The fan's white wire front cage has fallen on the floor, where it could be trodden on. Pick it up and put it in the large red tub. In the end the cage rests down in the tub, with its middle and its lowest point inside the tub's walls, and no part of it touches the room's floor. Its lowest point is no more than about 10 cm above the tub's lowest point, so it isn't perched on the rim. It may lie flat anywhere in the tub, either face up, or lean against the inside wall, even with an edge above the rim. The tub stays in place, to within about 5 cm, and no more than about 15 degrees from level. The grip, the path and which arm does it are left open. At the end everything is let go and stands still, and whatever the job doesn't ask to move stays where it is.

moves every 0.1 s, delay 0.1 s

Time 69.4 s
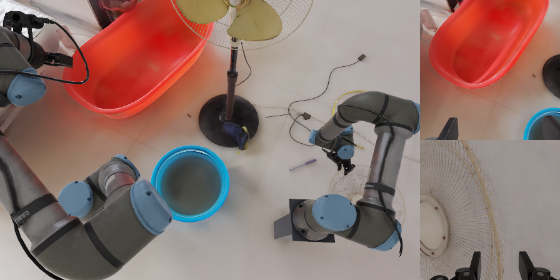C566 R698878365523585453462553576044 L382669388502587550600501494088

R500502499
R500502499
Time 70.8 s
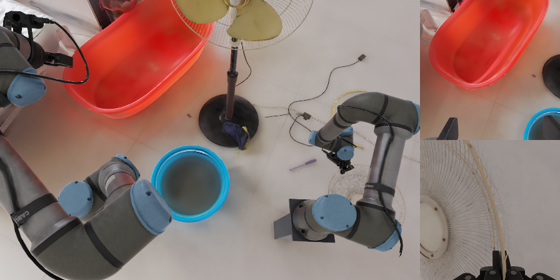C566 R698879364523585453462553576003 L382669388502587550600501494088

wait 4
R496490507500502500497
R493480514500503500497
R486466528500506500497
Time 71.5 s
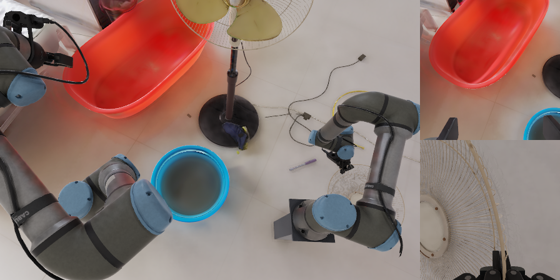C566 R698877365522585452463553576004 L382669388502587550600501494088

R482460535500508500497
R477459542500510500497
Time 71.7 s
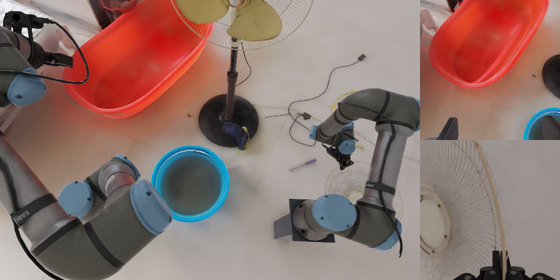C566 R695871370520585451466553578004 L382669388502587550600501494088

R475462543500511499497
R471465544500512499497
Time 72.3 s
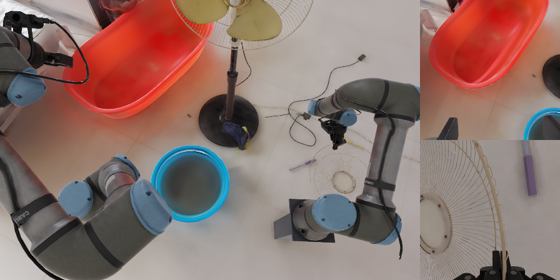C566 R679851394509585448485553583004 L382669388502587550600501494088

R461466536500516500497
R457466533500517500497
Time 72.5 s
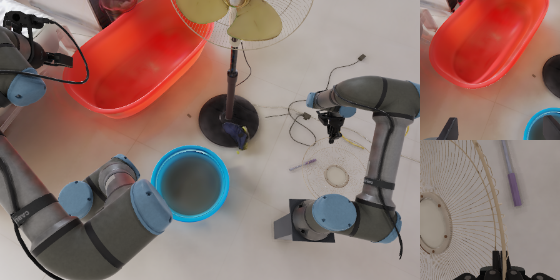C566 R672845400504585447493553584004 L382669388502587550600501494088

R456467531500518499497
R452467525500519500497
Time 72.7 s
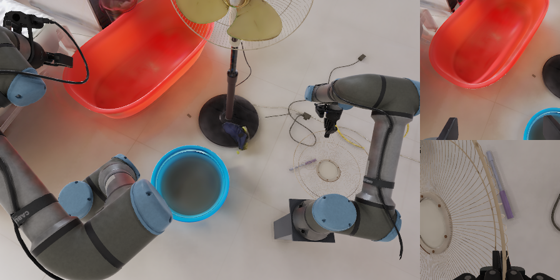C566 R664839406498585447503553585004 L382669388502587550600501494088

R451466521500519500497
R448466515500519500497
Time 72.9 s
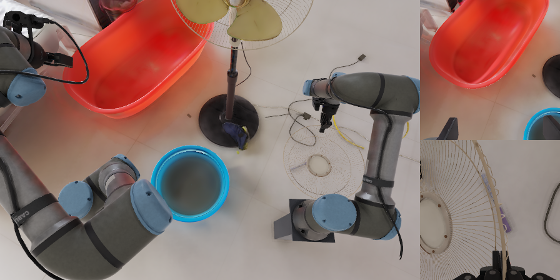C566 R655833411491585447513553584004 L382669388502587550600501494088

R447466510500520500497
R446466504500520500497
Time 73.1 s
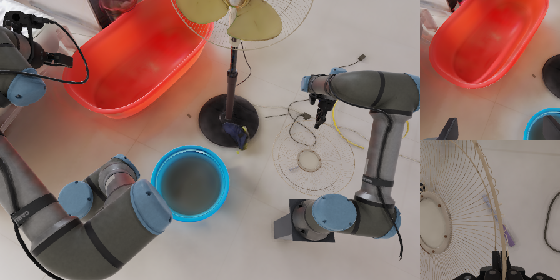C566 R645827414485585449523553581004 L382669388502587550600501494088

R446466500500520500497
R446466496500519500497
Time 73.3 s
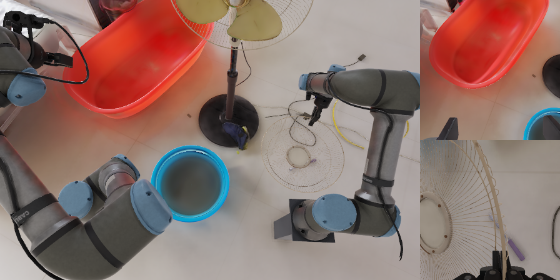C566 R635821414478585451534553578004 L382669388502587550600501494088

R447466493500519500497
R448466489500518500497
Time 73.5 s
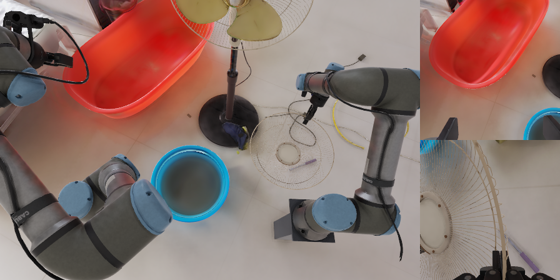C566 R626815413473585454543553573004 L382669388502587550600501494088

R448467486500518500497
R448467483500518500497
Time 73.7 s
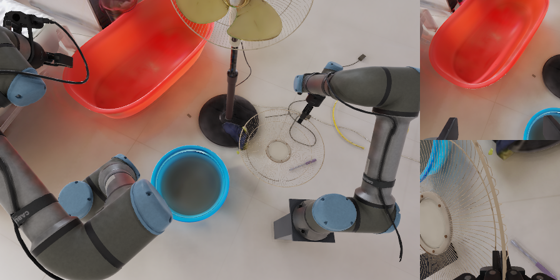C566 R616809411468585458551553567004 L382669388502587550600501494088

R449466482500518500497
R450466481500517500497
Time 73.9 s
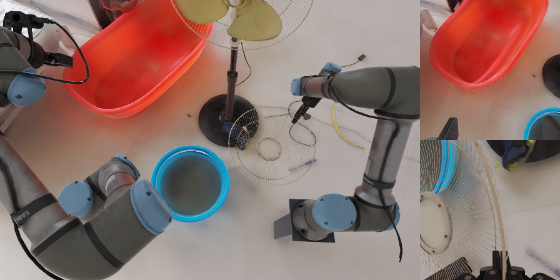C566 R607803408463585462559553561004 L382669388502587550600501494088

R451466480500516500497
R451467478500516500497
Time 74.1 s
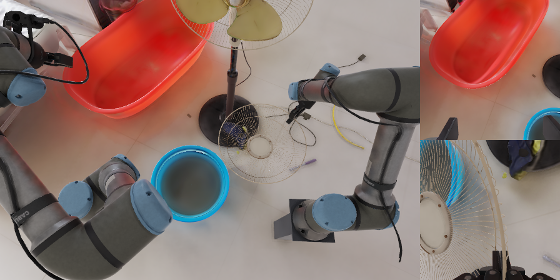C566 R598796404459585466565553554004 L382669388502587550600501494088

R451466478500516500497
R452466477500516500497
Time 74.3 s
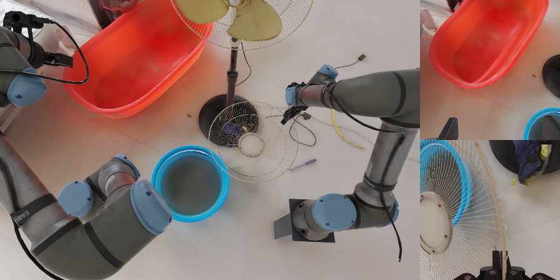C566 R589790400456585471571553547004 L382669388502587550600501494088

R452466477500515500497
R452467475500515500497
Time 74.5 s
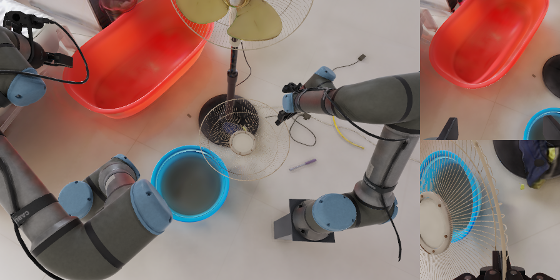C566 R580784396453585475575553540004 L382669388502587550600501494088

R452467475500515500497
R453466475500515500497
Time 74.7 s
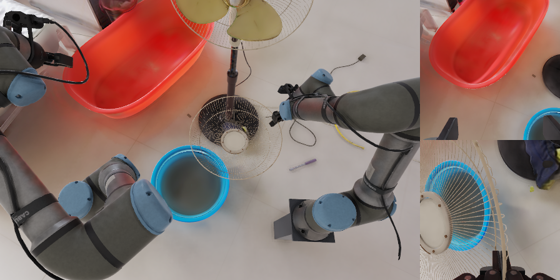C566 R571778391451585480579553532004 L382669388502587550600501494088

R453466476500514500497
R453466476500514501497
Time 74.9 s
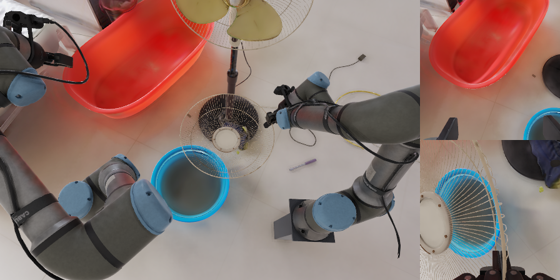C566 R563772387450585485581552525004 L382669388502587550600501494088

R453467475500514501497
R453467475500515500497
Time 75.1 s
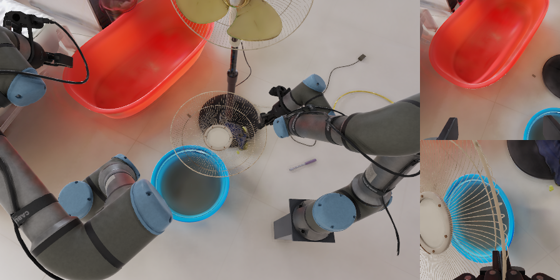C566 R554766382448585489583553517004 L382669388502587550600501494088

R452467476500514500497
R452467477500514500497
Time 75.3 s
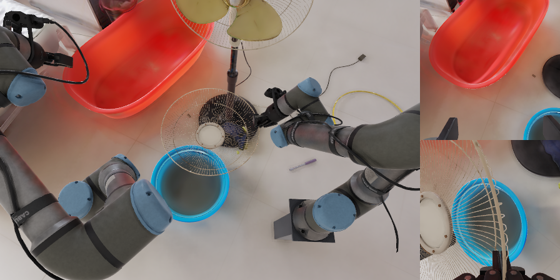C566 R545760378448585494584553509004 L382669388502587550600501494088

R453467477500514500497
R459471479500512500497
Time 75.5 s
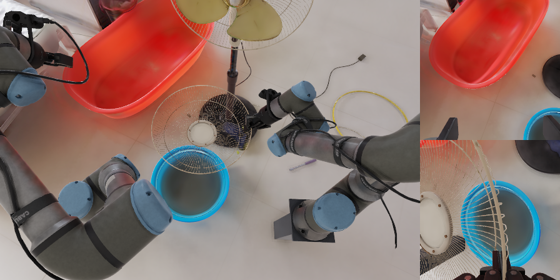C566 R536754373447585499585553502004 L382669388502587550600501494088

R465475483500510500497
R481487491500506500497
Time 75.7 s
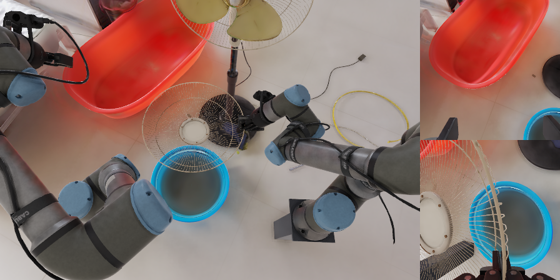C566 R529748370447585503585553495004 L382669388502587550600501494088

R492494496
hold
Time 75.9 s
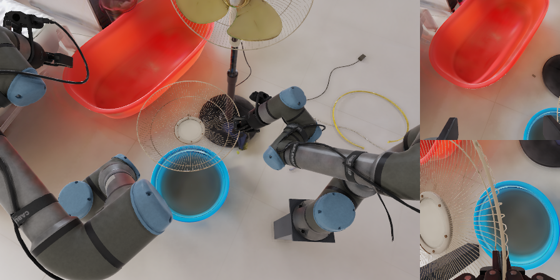C566 R525746368448585505585553492004 L382669388502587550600501494088

hold
hold
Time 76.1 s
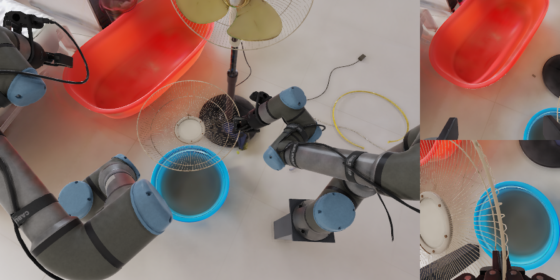C566 R525746368448585505585553492004 L382669388502587550600501494088

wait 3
L504510504498501498500
L515538514493505491500
L534577523486509483500
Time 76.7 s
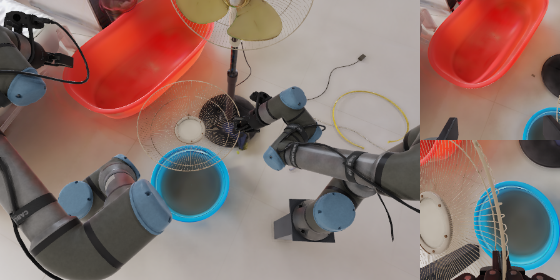C566 R526746368448585505585553492004 L383672389504587548600499493088

L557611523478512476500
L577628509473513475500
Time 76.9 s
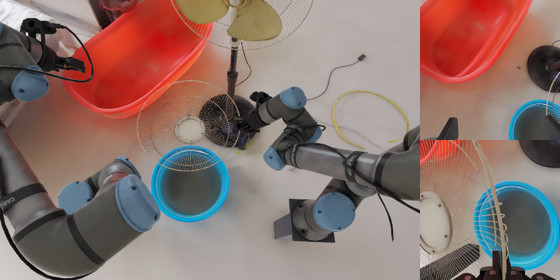C566 R526746368448585505585553492004 L389687393518590539598486488088

L588629490469513476500
L588616471470512480500
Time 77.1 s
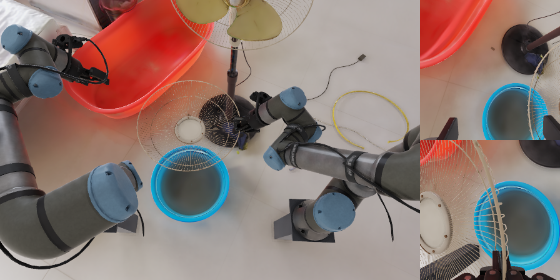C566 R526746368448585505585553492004 L404711394535591520593468484088

L574591462474510485500
L549558468483506491500
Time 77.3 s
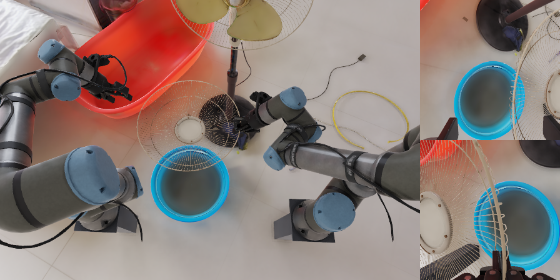C566 R526746368448585505585553492004 L420732389547588500587453485088

L522525484492503496500
L506506496
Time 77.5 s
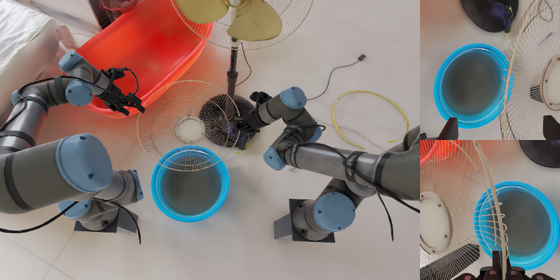C566 R526746368448585505585553492004 L428741384552585489584447486088

hold
hold
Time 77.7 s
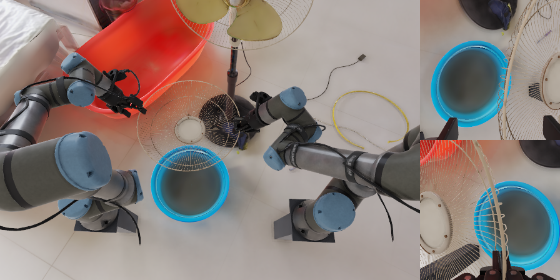C566 R526746368448585505585553492004 L429742383552584488583447487088

hold
L502502500500500500460
L504504500500500500460
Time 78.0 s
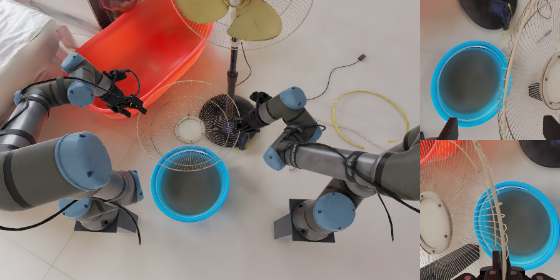C566 R526746368448585505585553492004 L429742383552584488583447487087

L505506500500500500460
L504507499500500500472
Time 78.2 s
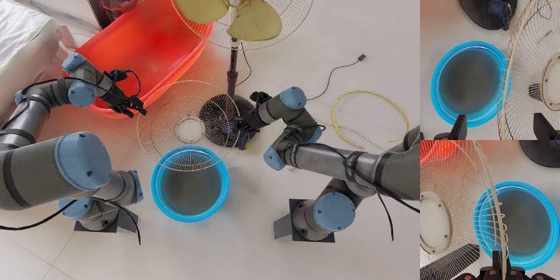C566 R526746368448585505585553492004 L430743383552585488583447486065

L504506499500500499487
L503505499
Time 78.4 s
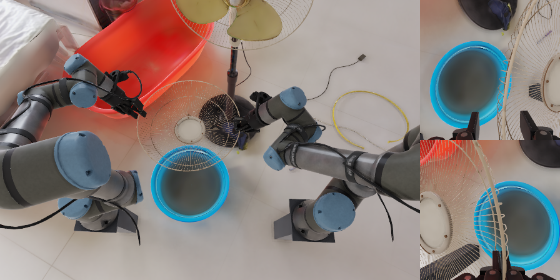C566 R526746368448585505585553492004 L430744383552584488583447486045

L503504499
L502504499
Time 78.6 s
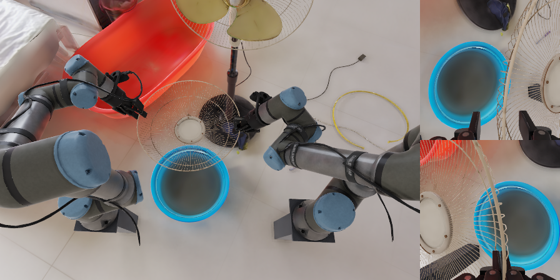C566 R526746368448585505585553492004 L431744383553584488583446486044

L503504499
L503504500
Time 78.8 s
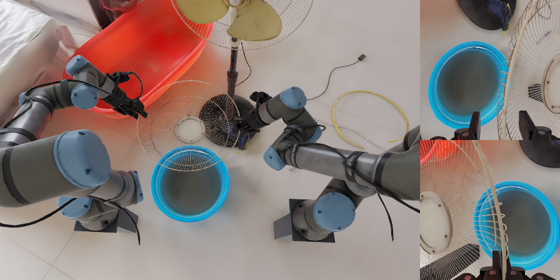C566 R526746368448585505585553492004 L431745383553584488583446486044

L503504500
L502504499
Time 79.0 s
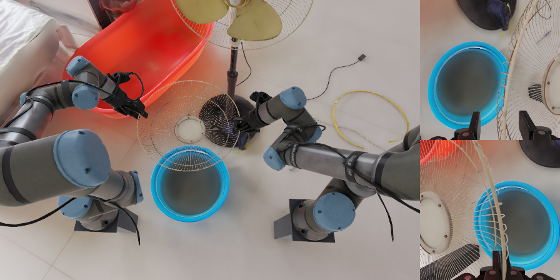C566 R526746368448585505585553492004 L432746383553584488583446486044

L502503499
L502503499
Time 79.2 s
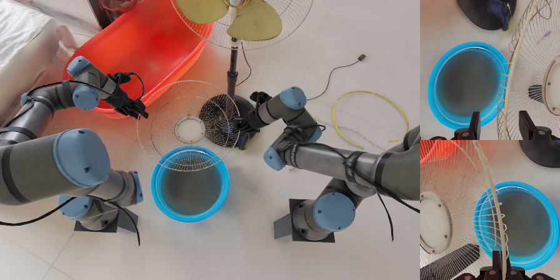C566 R526746368448585505585553492004 L432746383553584488583446486044

L502503499
L502503499
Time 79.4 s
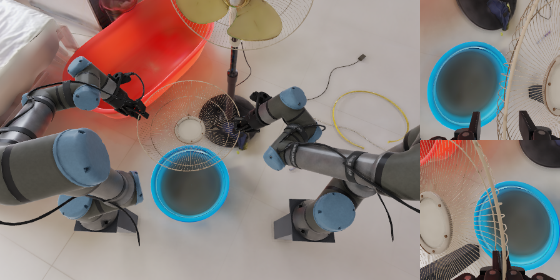C566 R526746368448585505585553492004 L432746383553584488583446486044

L502503499
L502503499
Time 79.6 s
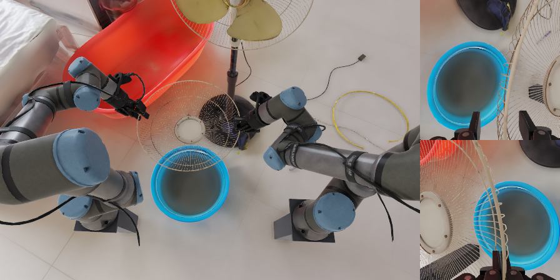C566 R526746368448585505585553492004 L433747383553584488583446486044

L502503499499499500500
L502503499
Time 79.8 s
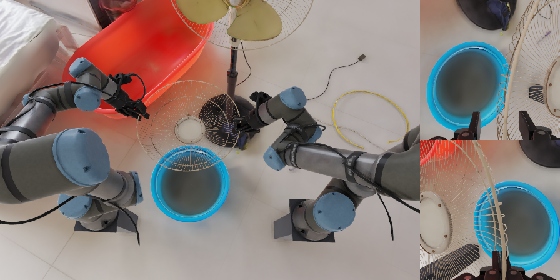C566 R526746368448585505585553492004 L433747383553584488583446486044

L502503499
L501503499
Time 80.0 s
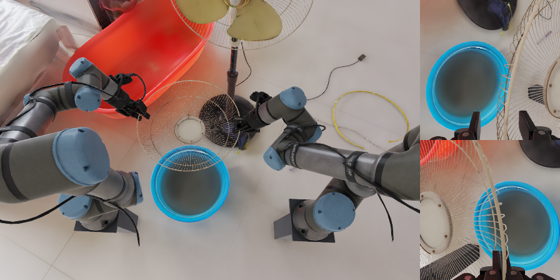C566 R526746368448585505585553492004 L433748383553584488583446487044

L501502500
hold
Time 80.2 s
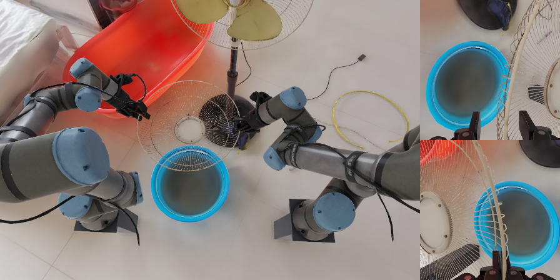C566 R526746368448585505585553492004 L433748383553584488583446487044

hold
hold
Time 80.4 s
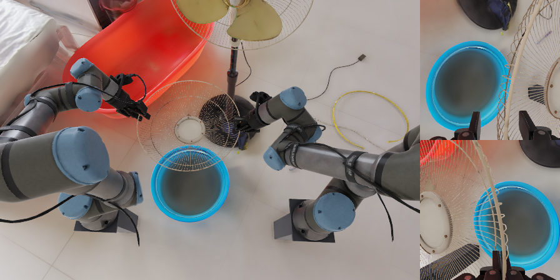C566 R526746368448585505585553492004 L433748383553584488583446487044

hold
L500500500500500500460
L500500499500500500460
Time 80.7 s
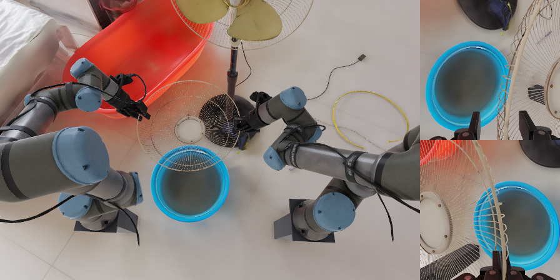C566 R526746368448585505585553492004 L433748383553584488583446487044

L500500499500500500460
L500500499500500500472
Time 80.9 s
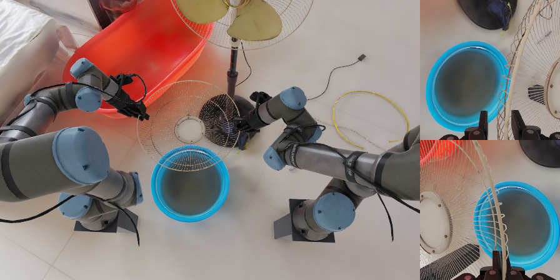C566 R526746368448585505585553492004 L433748383553584488583446487021

L500500500500500500486
hold
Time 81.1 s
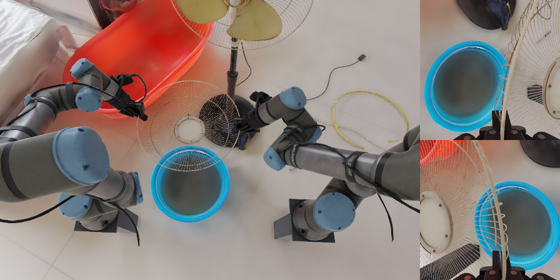C566 R525746368447585505584553492004 L434748383553584488583445488004

hold
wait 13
R501500501500500500540
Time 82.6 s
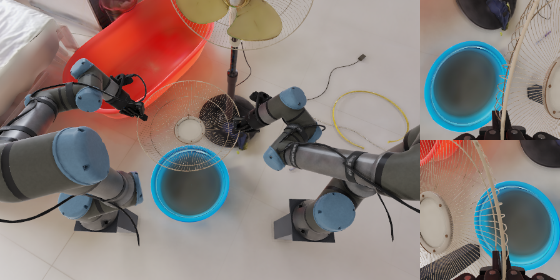C566 R525746368447585505584553492004 L434748383553584488583445488004

R502499501500500500540
R502499501500500500540
